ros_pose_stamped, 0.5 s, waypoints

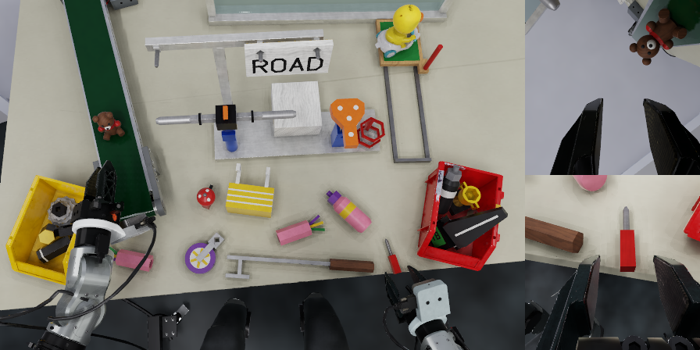R 182 -236 17, 85 23 -48, 25 -97 -1, 41. L 345 266 160, 99 2 -16, -13 71 -70, 28. Camera 138 14 821, 28 0 -96, -2 -100 0
right_pose: {position: {x: 0.1818, y: -0.2365, z: 0.0172}, orientation: {x: -0.854, y: -0.107, z: -0.504, w: 0.070}}
right_gripper: {position: 0.0410}
left_pose: {position: {x: 0.3445, y: 0.2664, z: 0.1597}, orientation: {x: -0.298, y: 0.702, z: -0.241, w: 0.600}}
left_gripper: {position: 0.0283}

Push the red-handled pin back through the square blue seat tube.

right_pose: {position: {x: 0.1976, y: -0.2328, z: 0.0059}, orientation: {x: -0.855, y: -0.103, z: -0.503, w: 0.065}}
right_gripper: {position: 0.0416}
left_pose: {position: {x: 0.3444, y: 0.2664, z: 0.1595}, orientation: {x: -0.299, y: 0.701, z: -0.241, w: 0.601}}
left_gripper: {position: 0.0279}
